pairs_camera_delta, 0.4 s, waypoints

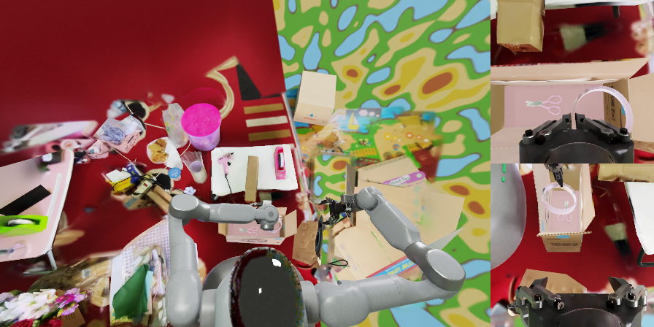R 384 260 1275, -47 38 79, 5 -89 46, 95. L 103 316 1332, 2 32 95, 100 6 -5, 6. Camera 1579, 0 -46 -89

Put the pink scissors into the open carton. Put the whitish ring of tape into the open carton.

R: position x=+90 y=+0 z=+15 rotation rx=+0.1 ry=+1.0 rz=+0.8 grip=+1 | L: position x=+11 y=+56 z=+108 rotation rx=+2.0 ry=-0.6 rz=-0.2 grip=-6
